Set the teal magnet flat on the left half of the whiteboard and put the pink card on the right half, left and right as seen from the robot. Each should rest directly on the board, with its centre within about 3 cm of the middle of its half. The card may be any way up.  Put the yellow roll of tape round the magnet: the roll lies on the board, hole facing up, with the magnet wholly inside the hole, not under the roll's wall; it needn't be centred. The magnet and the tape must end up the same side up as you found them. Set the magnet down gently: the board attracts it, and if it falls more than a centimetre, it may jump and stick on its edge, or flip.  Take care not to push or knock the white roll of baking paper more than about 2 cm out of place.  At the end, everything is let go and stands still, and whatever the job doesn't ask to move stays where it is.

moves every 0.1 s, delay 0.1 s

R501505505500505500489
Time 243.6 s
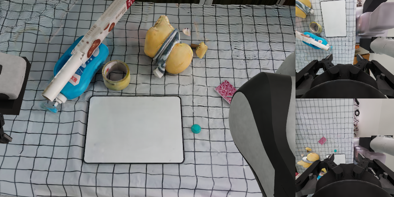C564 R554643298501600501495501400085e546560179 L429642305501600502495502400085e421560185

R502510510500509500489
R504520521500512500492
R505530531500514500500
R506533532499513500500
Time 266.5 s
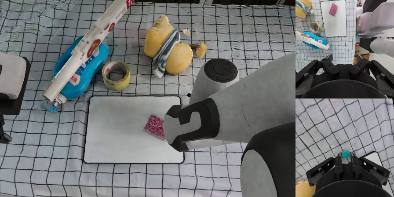C564 R535717327500600500453499412028e545564259 L429642305501600502495502400085e421560185

R501501500500500500472
R501501500500500500472
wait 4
R500496500
R500490500
R492479499
R483469499
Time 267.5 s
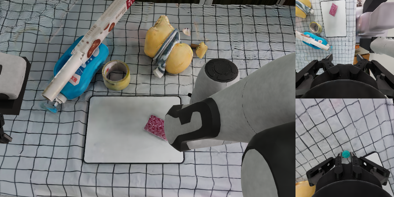C564 R536717328500600500453500412028e545564259 L429642305501600502495502400085e421560185

R469466497
R458466494
R453470492
R449477491
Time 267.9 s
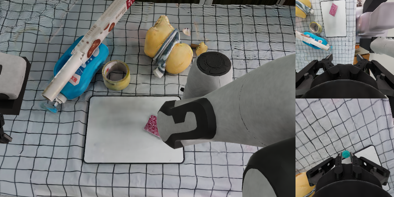C564 R528711329499600501453501411028e543562255 L429642305501600502495502400085e421560185

R449482491
R450486492
R464489493
R464491494
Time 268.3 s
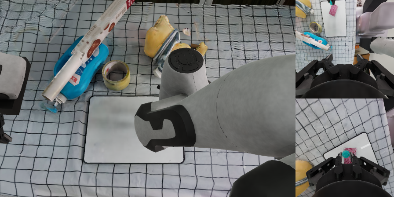C564 R513707329498600501454501411028e540561253 L429642305501600502495502400085e421560185

R462493494
R455494495498501498490
R462496495
R460497495498501498490
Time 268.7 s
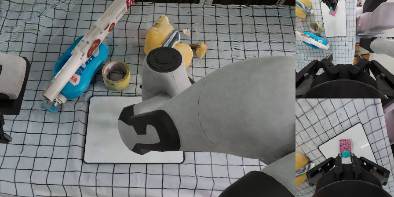C564 R503706328499600502454501411028e536562253 L429642305501600502495502400085e421560185

R458497495498502498490
R454497496498502498490
R463497496498501498490
R461498496498501498490
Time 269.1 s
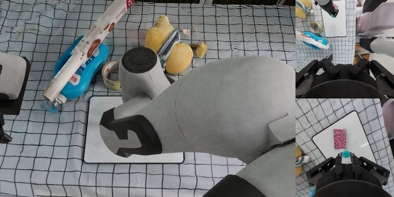C564 R489706328499600502454501411028e532563254 L429642305501600502495502400085e421560185

R459499496497501498490
R456499496497502498490
R463499496498502498490
R469506496
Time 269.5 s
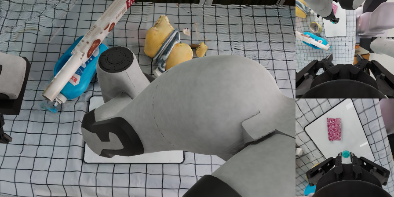C564 R479706328499600501454501411028e529565256 L429642305501600502495502400085e421560185

R476511496
R481514497498501498490
R483514498
R485511499
